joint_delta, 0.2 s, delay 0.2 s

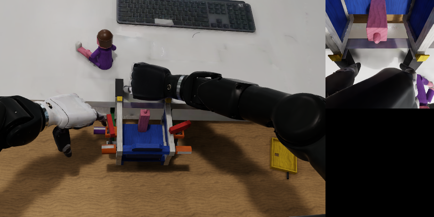R joints -77 2 122 65 -26 -4 -22, 561 132 14, 52 3 -86, -6 100 1, 71, tips -22 74 170, -24 157 176, -27 102 120, -46 104 116, -64 103 111. L joints -45 59 -61 2 24 -14 -14, 405 255 22, -5 -17 -98, 75 -66 8, 88, tips -7 68 167, -8 169 174, 7 99 121, 26 105 118, 44 109 116. Camera 8 192 713, 57 -13 -81, -2 -99 14

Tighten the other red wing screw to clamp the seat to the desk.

R500500500501500500499506t500500500i500500500 L463478491537449483455502t500500500i500499500m500500500l500500500
